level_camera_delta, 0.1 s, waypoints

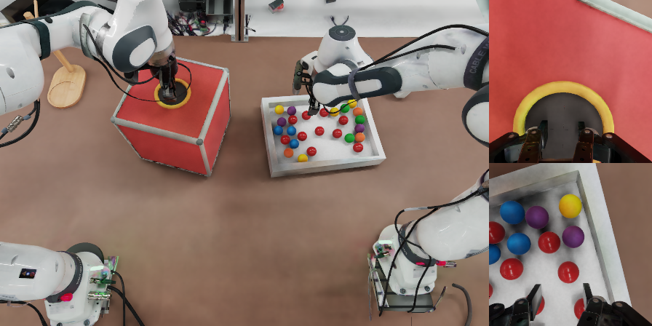R 267 916 610, 0 100 0, 17 0 99, 51. L -205 752 540, -1 100 -1, -13 1 99, 34. Camera 1027, 2 92 38, 100 -2 0

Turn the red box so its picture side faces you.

R500500499500500500499 L501515500502501499501
